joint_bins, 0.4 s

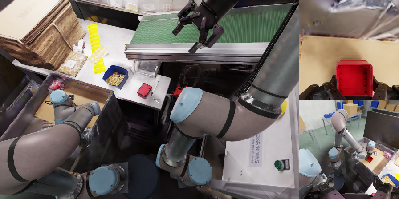R joints 62 -75 22 0 -63 31, 371 -129 646, -28 65 -71, 92 39 0, 88. L joints 102 -78 129 -145 -83 34, 407 480 28, 5 13 -99, 36 92 14, 75. Camera 8 -3 998, 44 -2 -90, -8 -100 -2

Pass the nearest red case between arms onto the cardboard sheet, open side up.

128 128 128 128 128 128 255 128 129 128 126 128 128 103
